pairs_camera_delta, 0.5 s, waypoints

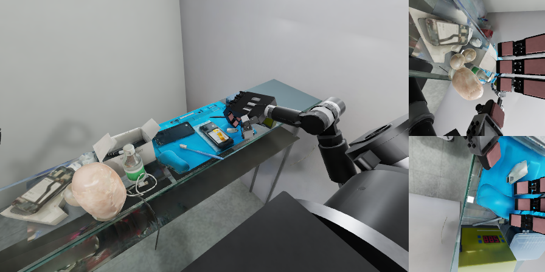R 168 -26 833, -67 58 46, 16 -49 86, 71, tips -27 91 161, -6 162 186, -6 189 165, -18 206 136. L -456 25 395, 98 -12 -15, -8 44 -89, 40, tips -20 -99 155, -32 -139 155, -37 -159 131, -36 -177 103. Base. Head -36 41. Camera 563, 0 -75 -66

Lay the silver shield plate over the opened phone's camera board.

R: position x=+0 y=+2 z=-3 rotation rx=+0.1 ry=+0.8 rz=+0.6 grip=-1 thumb thumb_x=+0 thumb_y=+0 thumb_z=+0 middle middle_x=-1 middle_y=+0 middle_z=+0 ring ring_x=+0 ring_y=+0 ring_z=+0 | L: grip=-1 thumb thumb_x=+0 thumb_y=+0 thumb_z=+0 index index_x=+0 index_y=+0 index_z=+0 middle middle_x=+0 middle_y=-1 middle_z=+1 | head pan=+0.1 tilt=-0.1
